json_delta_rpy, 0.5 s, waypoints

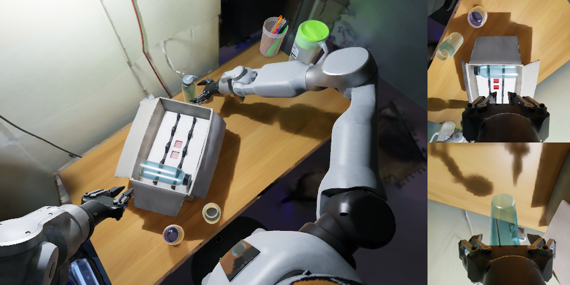R 678 -304 109, 67 37 -64, -50 87 -1, 92. L 374 115 390, 31 -41 -86, 80 60 1, 23. Camera 147 11 963, 30 -25 -92, -63 -77 0

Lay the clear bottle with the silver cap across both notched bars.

{"right": {"position": {"x": 16.9, "y": 9.0, "z": -14.0}, "rotation": {"roll": 0.3, "pitch": -0.1, "yaw": -0.2}}, "left": {"position": {"x": -0.1, "y": 0.1, "z": -0.3}, "rotation": {"roll": 0.0, "pitch": 0.1, "yaw": 0.0}}}
